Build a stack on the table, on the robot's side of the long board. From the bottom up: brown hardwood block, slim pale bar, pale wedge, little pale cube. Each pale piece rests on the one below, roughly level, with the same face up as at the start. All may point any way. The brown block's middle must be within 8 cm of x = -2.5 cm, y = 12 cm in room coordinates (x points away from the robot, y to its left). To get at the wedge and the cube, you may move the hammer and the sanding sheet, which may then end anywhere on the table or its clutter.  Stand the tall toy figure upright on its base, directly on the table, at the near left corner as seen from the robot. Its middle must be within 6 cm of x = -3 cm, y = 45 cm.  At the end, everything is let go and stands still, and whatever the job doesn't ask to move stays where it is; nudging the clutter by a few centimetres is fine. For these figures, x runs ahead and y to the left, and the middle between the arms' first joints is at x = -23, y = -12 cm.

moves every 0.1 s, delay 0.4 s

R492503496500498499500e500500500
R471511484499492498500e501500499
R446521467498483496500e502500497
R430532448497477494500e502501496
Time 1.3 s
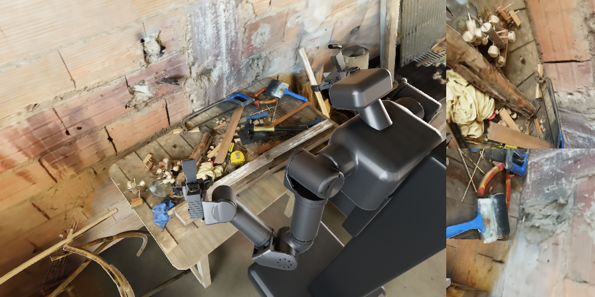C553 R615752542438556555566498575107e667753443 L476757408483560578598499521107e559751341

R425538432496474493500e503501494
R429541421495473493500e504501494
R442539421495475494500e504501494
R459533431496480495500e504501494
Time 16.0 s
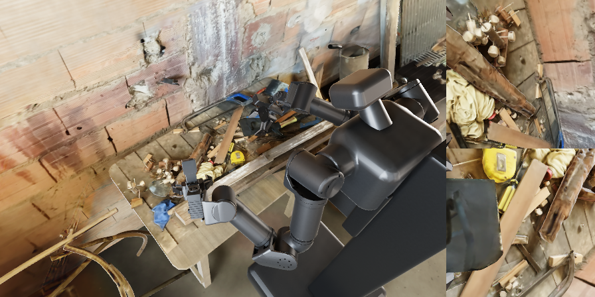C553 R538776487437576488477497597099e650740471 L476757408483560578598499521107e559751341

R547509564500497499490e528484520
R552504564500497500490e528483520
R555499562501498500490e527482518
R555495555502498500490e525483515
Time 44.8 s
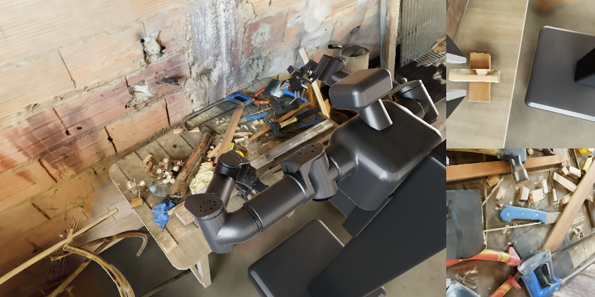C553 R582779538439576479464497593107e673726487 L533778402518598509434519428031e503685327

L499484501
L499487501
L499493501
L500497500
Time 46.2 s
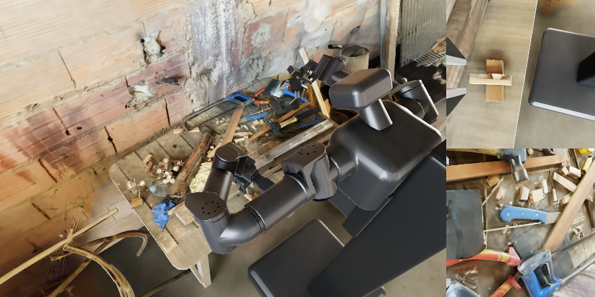C553 R582779538439576479464497593107e673726487 L528770408515598510436517425027e503685329

L474504578502480498500e497539556
L481504577501478495500e503540559
L492505573500477491500e510539560
L503507566498477487500e517537559
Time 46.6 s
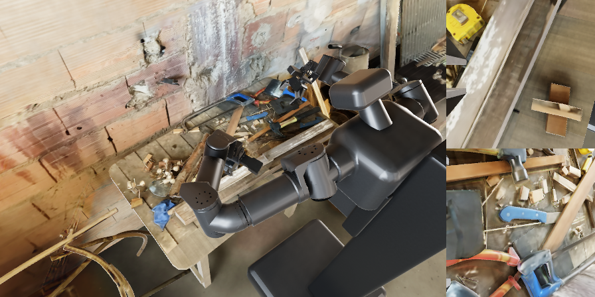C553 R582779538439576479464497593107e673726487 L513772434506598517453518414027e499697345

L514510557495479484500e522534557
L523512548494481482500e526529553
L530512539493483482500e528524546
L533512530492486482500e528520540
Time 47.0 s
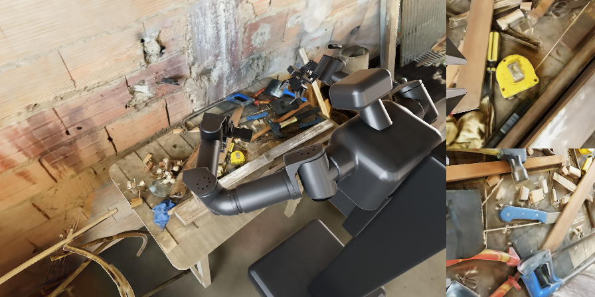C553 R582779538439576479464497593107e673726487 L507774463511598518486519403027e502712367

L533510523492489484500e525515532
L527508515493492488500e519510523
L518505509496496492500e512506513
L507503503499498496500e505503505
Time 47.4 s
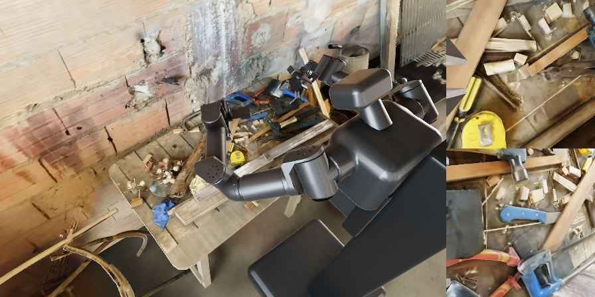C553 R582779538439576479464497593107e673726487 L517778479531594512514508401027e511722386

L501502500
hold
hold
hold
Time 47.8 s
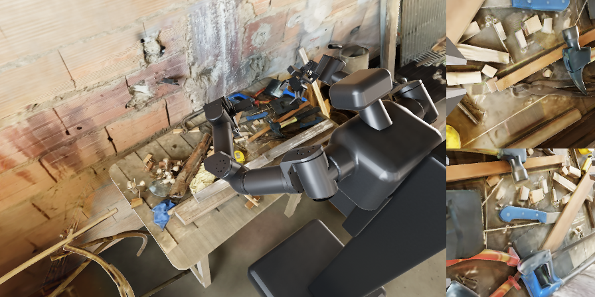C553 R582779538439576479464497593107e673726487 L524780483541591509521500402027e517725393

L501507500500498500500
L503512499500496500500
L504515498499496500500
L504514499500497500500
L505514500
L506514500
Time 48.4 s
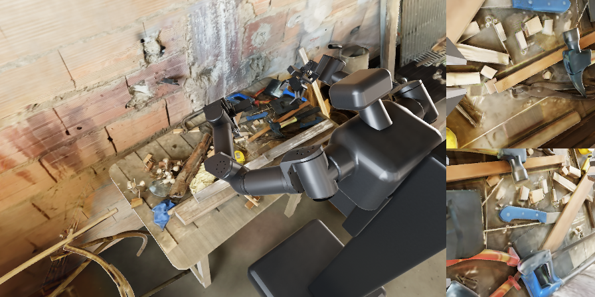C553 R582779538439576479464497593107e673726487 L524783483541590511525500403027e518726393

L506513501
L505508500
L504506500
L503505500e498497502
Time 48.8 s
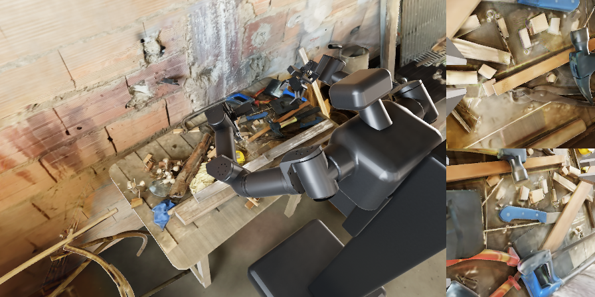C553 R582779538439576479464497593107e673726487 L526788483541590512528500404027e519728392

L502504500499500500482e498497501
L498502499499500501482
L499501500500500501489
L500501500500500501493
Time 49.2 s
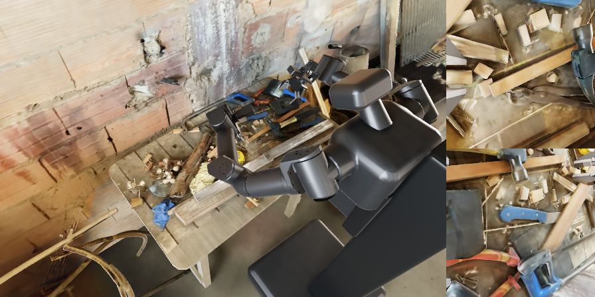C553 R582779538439576479464497593107e673726487 L528790483542590512527500404027e520728393

L500501500500500500493
L500501499499500500493
L501495499
L501489500
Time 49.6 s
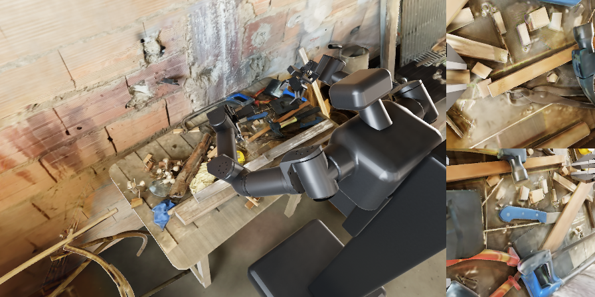C553 R582779538439576479464497593107e673726487 L527790483541591512528500404017e519728393

L500485501
L499483501
L499483501
L499483501
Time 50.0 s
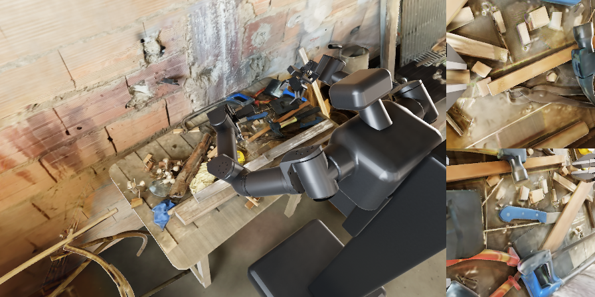C553 R582779538439576479464497593107e673726487 L528789483541591511528499404017e519728393

L499488501
L499494502
L499497501
L500498501
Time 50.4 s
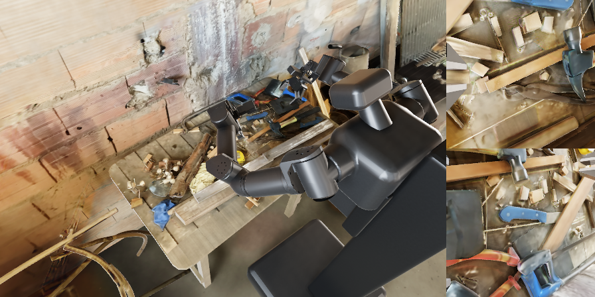C553 R582779538439576479464497593107e673726487 L528783483541591511528499404017e518727392

hold
Le496496499
Le496496499
L498499500
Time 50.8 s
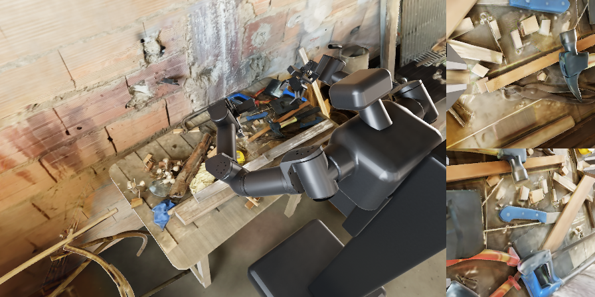C553 R582779538439576479464497593107e673726487 L527782483541591511528499404017e517726392

hold
hold
hold
L499498497501502501490e496498497
L497494489502508503490e490494490
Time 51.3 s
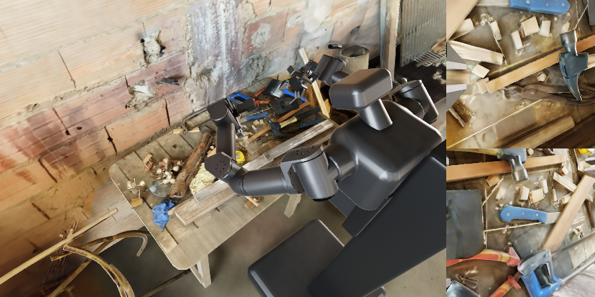C553 R582779538439576479464497593107e673726487 L527781483541591511528499404017e516725392

L494488476503517505490e481487482
L492485462502523507490e474480473
L492484446501528508490e471474465
L495485432500531506490e471470458
